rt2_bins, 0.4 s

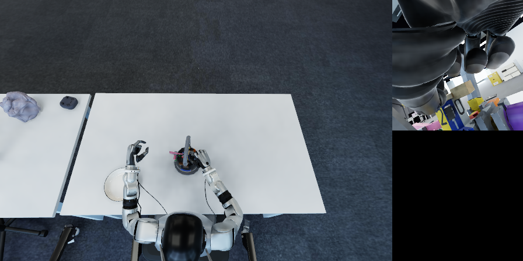R 360 20 156, 8 95 -31, 75 15 64, 0, tips -42 85 123, -38 98 122, -32 75 77, -47 78 73, -57 81 60. L 351 219 273, 60 -80 0, 68 51 52, 19, tips 14 80 130, 12 113 129, 14 81 76, 29 84 75, 42 84 66. Camera -6 -28 1121, 48 2 -88, 8 -100 2

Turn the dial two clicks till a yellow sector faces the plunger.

0 128 128 129 128 128 128 255 128 128 128 128 128 128 128 128 128 128 128 128 128 128 128 128 128 128 128 128 128 184 128 128 128 128 128 128 128 128 128 128 128 128 128 128 128
